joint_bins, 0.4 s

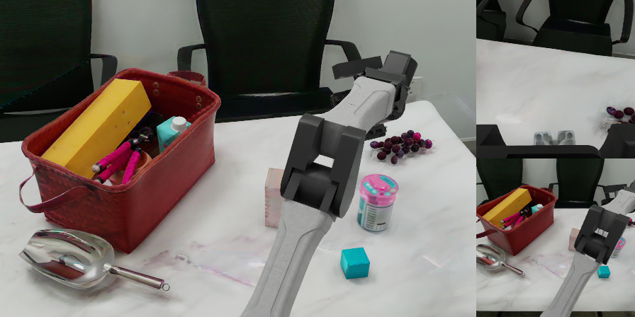R joints -58 142 135 -46 -36 -37, 375 -459 99, 75 -11 -65, -15 -99 0, 38. Camera -408 224 821, 70 -38 -60, -48 -88 0

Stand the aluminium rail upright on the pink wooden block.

128 116 129 123 127 129 68
